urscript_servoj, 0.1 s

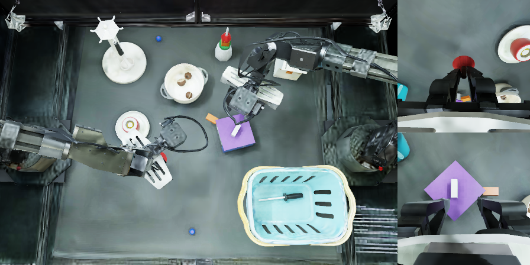R joints -31 5 20 34 68 -105, 90 -109 121, -43 25 -87, 49 87 1, 38. L joints -11 2 25 13 53 -56, -33 106 105, 15 -19 -97, 79 61 0, 9. Camera -120 0 850, 21 0 -98, 0 -100 0
servoj([-0.5452, 0.0816, 0.3576, 0.5849, 1.1818, -1.8262]) # right
rq_move(96) # right
servoj([-0.1838, 0.0266, 0.4419, 0.2288, 0.9297, -0.9814]) # left
rq_move(219) # left

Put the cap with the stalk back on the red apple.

rq_move(97) # right
servoj([-0.0151, -0.1044, 0.5766, 0.1706, 0.8888, -0.7087]) # left
rq_move(255) # left
